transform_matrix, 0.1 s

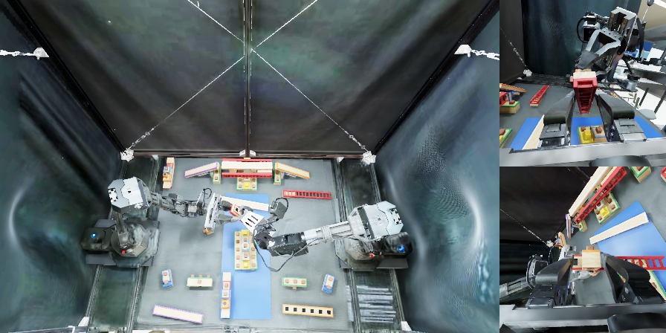R 82 -1 209, 73 37 -57, -25 -63 -74, 45. L 79 30 178, -11 -98 18, -96 15 22, 31. Camera -248 -11 1233, 45 0 -89, 1 -100 1
right matrix: 0.632 -0.250 0.734 0.082 -0.682 -0.629 0.373 -0.001 0.368 -0.736 -0.568 0.209; gripper: 0.045
left matrix: 0.246 -0.963 -0.114 0.079 0.147 0.153 -0.977 0.030 0.958 0.223 0.179 0.178; gripper: 0.031

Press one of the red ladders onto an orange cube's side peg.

right matrix: 0.636 -0.255 0.728 0.082 -0.681 -0.630 0.374 0.000 0.363 -0.734 -0.574 0.208
left matrix: 0.247 -0.963 -0.104 0.081 0.149 0.143 -0.978 0.029 0.958 0.226 0.179 0.179; gripper: 0.000
